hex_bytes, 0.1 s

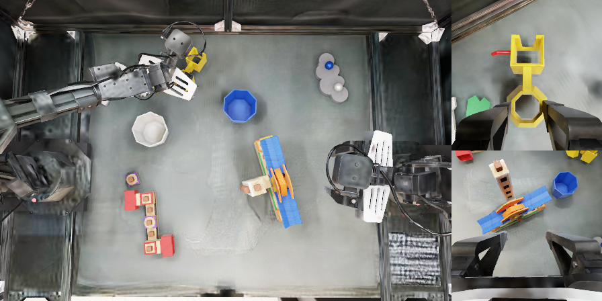R 211 597 17, -48 87 11, 16 -4 99, 57. L -112 797 276, 26 88 38, 85 -3 -52, 33. Camera 864, 1 100 10, 100 -1 0

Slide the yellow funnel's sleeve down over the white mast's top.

8BE82B89D6FF7AD8A80EE7FA85B7997EE7656F5A94
